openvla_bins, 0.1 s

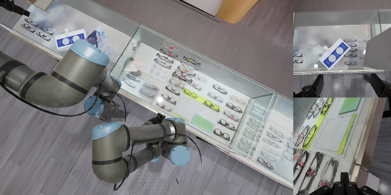R 145 162 1150, 67 -25 70, -8 91 41, 1. L -568 -396 622, 17 -14 98, 87 48 -8, 88. Camera 1207, 0 -16 -99

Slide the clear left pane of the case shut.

121 124 129 128 128 128 4 128 128 128 128 128 128 255
